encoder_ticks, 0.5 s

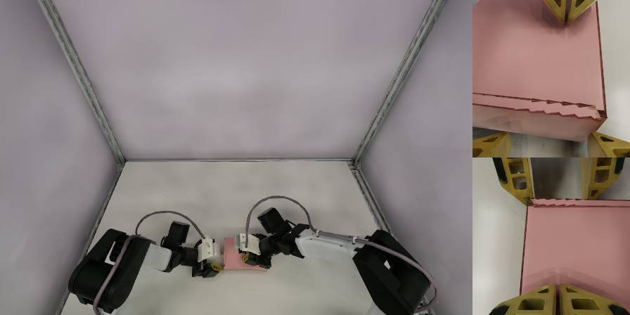R joints 39 101 54 -14 -30 -45, 250 2 53, 1 66 -75, 100 0 1, 0. L joints -17 102 31 14 53 51, 253 90 20, 7 -86 -51, -100 -9 2, 45. Camera -73 42 861, 70 -2 -71, -1 -100 1
2487,3195,2658,1889,1708,1542,0,1859,3213,2398,2203,2651,2630,45

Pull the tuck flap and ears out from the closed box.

2488,3215,2646,1858,1731,1542,0,1847,3186,2369,2224,2650,2615,45
